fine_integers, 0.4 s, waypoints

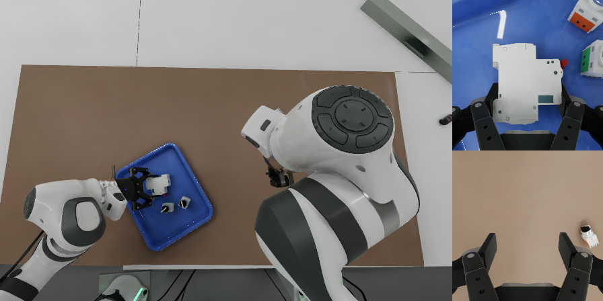R 515 -113 248, 0 -1 -100, 99 14 -1, 71. L 438 254 22, 8 -51 -86, -99 -16 0, 69. Camera 461 9 751, 15 -2 -99, 0 -100 2
51531,-11268,24782,20622,23699,-119,7111,43819,25428,2233,20776,-17783,5787,6883

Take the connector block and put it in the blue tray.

51442,-11443,24809,20563,23741,-32,7054,44479,25223,1815,20821,-17562,5864,2908
